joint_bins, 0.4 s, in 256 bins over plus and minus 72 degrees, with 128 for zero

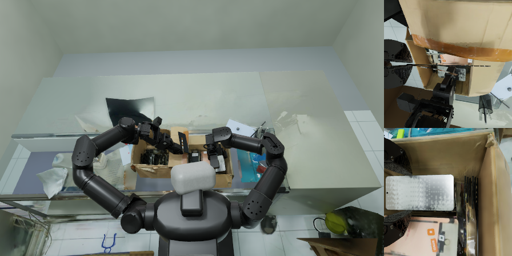R joints -91 -39 102 -102 17 -26 89, 416 -165 111, 7 -25 -96, -2 97 -25, 62. L joints 50 128 48 -103 -167 49 33, 371 59 299, -10 -67 -73, 9 -74 67, 2. Camera -193 -20 1376, 56 2 -83, -1 -100 -3

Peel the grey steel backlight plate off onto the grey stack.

126 128 130 128 128 128 127 142 128 128 128 128 128 128 128 0
